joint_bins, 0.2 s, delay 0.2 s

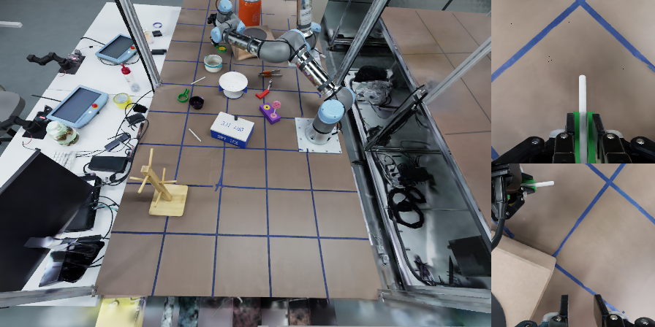R joints 63 -75 82 -99 -89 -66, 601 -527 260, 0 0 -100, 63 -78 0, 27. L joints -131 -158 -29 -60 89 3, 663 -360 75, 28 -26 -93, -68 -73 0, 20. Camera 467 1124 1014, -4 -47 -88, -100 -2 5

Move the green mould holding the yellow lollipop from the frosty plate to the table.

128 128 128 128 128 128 76 128 127 130 127 128 128 0
